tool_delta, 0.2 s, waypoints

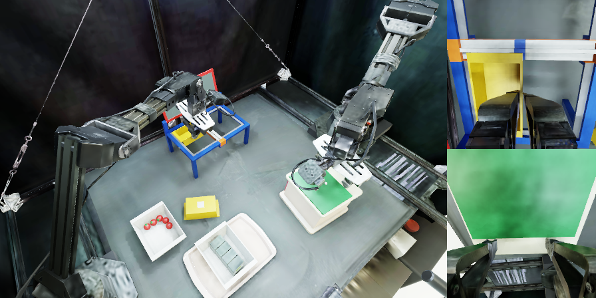R 314 557 378, 22 97 10, -45 1 89, 63. L -102 574 558, -6 100 5, 65 8 -76, 2. Camera 681, 0 76 65, 100 0 0

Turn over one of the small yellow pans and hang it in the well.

R514501499500501501500 L498500506500499499498
